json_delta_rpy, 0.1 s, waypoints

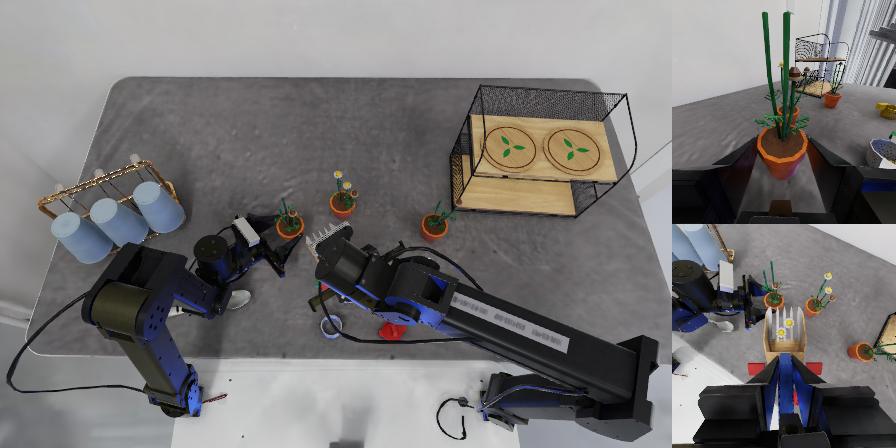R 212 -5 223, 48 28 -83, 53 -85 2, 14. L 347 115 82, 63 -76 -17, -77 -64 0, 60. Camera -7 2 887, 41 1 -91, 1 -100 -1

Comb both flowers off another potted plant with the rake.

{"right": {"position": {"x": -23.0, "y": 8.9, "z": -29.3}, "rotation": {"roll": 7.0, "pitch": -8.9, "yaw": -0.8}, "grip": 0.00}, "left": {"position": {"x": 17.6, "y": 39.5, "z": -18.8}, "rotation": {"roll": 0.5, "pitch": 1.1, "yaw": -5.5}, "grip": 0.20}}
